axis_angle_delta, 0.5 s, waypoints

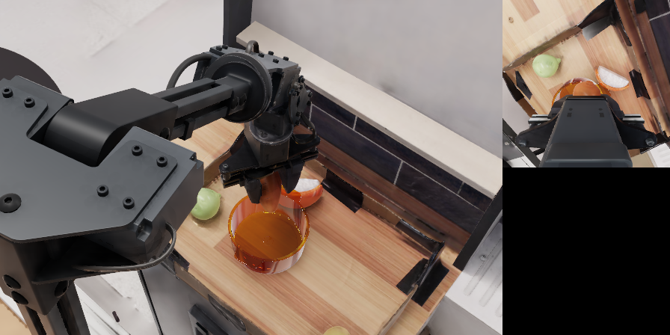R 269 75 76, 1 1 -100, 90 -44 1, 28. Camera -5 -151 619, 42 38 -82, 68 -74 0

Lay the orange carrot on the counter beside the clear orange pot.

position: 2.6 4.9 -4.0; rotation: -0.12 -0.07 0.99 1.7; gripper: 0.0
